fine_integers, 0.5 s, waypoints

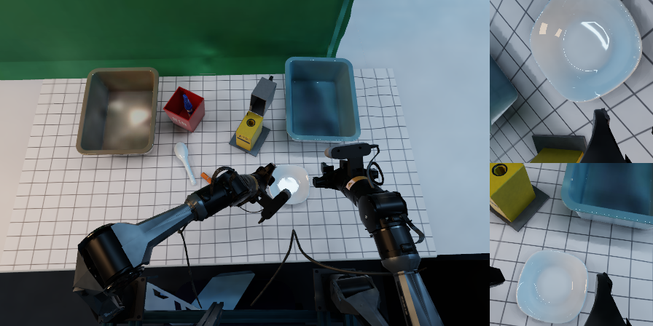R 292 -264 207, 63 8 -77, 12 -99 0, 39. L 277 -99 98, 26 -38 -89, -60 66 -45, 39. Camera 73 -32 878, 33 -2 -94, -3 -100 1
29220,-26395,20741,-29109,-1794,-10524,3940,27731,-9924,9757,-10486,27583,-6956,3895

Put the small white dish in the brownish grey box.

29221,-26314,20680,-29076,-1777,-10603,3978,26098,-11079,9157,-8589,28281,-6286,3990
